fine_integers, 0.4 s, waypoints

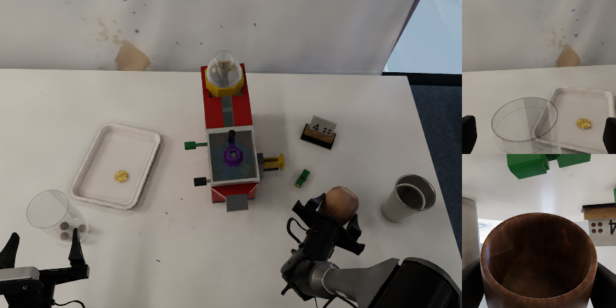R 297 -264 93, 76 -50 -41, 57 82 6, 75. L 185 325 197, 98 16 -12, 14 -98 -13, 100. Camera -5 -18 854, 50 0 -86, 2 -100 1
29661,-26388,9325,6418,19059,-3303,7546,18516,32517,19701,-22198,-296,-19441,9980

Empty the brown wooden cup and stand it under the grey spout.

29475,-25409,11495,12076,17279,611,6336,18517,32515,19707,-22198,-298,-19445,9980
